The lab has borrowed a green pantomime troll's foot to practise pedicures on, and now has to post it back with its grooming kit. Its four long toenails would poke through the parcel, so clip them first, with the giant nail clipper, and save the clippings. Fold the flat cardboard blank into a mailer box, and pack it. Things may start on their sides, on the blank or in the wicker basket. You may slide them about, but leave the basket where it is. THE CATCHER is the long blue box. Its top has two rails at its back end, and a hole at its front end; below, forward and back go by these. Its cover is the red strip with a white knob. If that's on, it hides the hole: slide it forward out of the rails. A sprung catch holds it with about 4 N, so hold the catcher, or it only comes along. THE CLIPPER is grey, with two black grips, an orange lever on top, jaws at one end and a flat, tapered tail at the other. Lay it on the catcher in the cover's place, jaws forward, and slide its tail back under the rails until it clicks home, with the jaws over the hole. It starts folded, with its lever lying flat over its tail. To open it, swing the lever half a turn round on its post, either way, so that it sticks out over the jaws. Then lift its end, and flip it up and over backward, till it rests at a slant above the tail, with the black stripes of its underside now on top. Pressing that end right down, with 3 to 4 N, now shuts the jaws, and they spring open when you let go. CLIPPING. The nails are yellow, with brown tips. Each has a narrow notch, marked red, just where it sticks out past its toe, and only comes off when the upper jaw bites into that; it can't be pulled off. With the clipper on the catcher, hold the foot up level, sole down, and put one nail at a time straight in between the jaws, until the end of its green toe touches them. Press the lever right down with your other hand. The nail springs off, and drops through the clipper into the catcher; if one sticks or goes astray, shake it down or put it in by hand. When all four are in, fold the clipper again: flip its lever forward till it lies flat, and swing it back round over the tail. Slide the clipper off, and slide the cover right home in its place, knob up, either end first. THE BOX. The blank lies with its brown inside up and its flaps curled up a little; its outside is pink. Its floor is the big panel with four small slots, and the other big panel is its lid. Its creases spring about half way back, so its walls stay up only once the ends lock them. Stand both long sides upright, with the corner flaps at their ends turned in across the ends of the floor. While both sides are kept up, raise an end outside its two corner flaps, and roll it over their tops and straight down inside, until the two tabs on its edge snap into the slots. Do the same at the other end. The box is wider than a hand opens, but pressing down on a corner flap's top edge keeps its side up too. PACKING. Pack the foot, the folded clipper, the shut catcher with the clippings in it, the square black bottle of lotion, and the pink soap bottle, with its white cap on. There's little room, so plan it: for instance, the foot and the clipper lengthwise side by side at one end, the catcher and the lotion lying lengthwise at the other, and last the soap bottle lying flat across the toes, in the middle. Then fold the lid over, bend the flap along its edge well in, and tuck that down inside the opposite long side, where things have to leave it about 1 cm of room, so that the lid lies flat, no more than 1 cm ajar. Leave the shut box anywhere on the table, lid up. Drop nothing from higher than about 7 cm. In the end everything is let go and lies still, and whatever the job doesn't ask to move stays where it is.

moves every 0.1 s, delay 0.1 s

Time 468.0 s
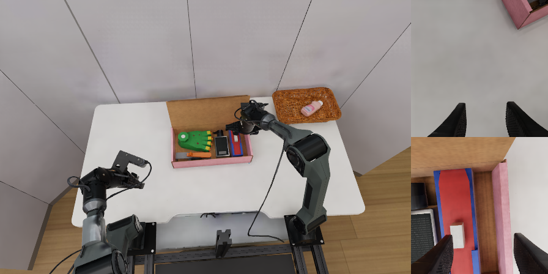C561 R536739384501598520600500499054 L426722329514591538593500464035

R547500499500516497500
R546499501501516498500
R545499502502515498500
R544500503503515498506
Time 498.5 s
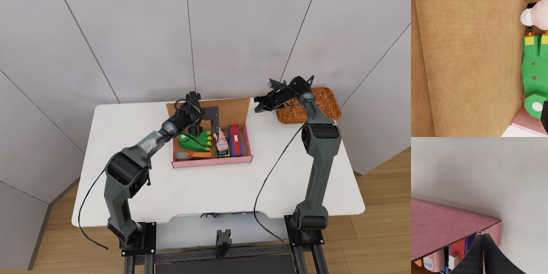C561 R550731408443581511582555516000 L485711390504582557504557418099

L506506467
L509511466495499499500
L511516466492499499500
L510515470491499499500
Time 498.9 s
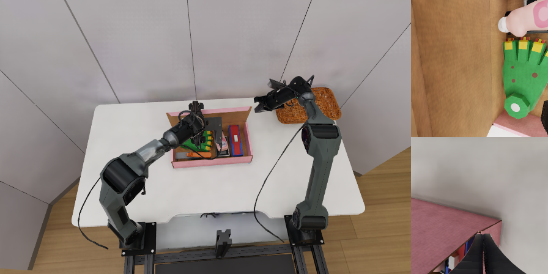C561 R550731408443581511582555516000 L488713380505582557504556418099

L510517468487498500500
L511519465484498500500
R491502502 L513522465479498500500
R482504504 L516523467476499500500
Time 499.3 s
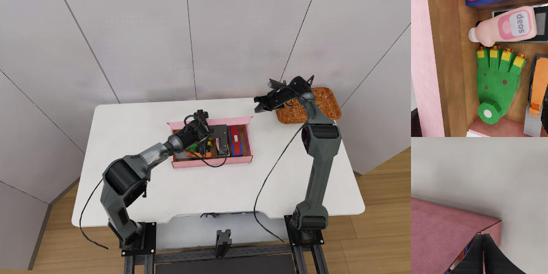C561 R550731408443581511582555515000 L493718371505588546505546411099

R471507507498500500500 L514522472477500500500
R460509509 L512521474480500500500
R461509509498500500500 L509517479483500500500
R462509509 L506514484486499500500
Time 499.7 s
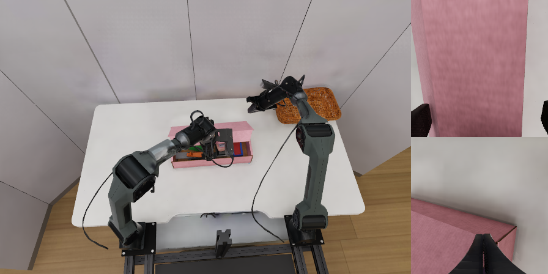C561 R541734409442581508581557514000 L498725364506596527506526404099

R462510511499501499500 L505513486488499500500
R460510512 L504513487489499500500
R471508510500502498500 L503510490492500500500
R471509508500501498500 L501506492494500500500
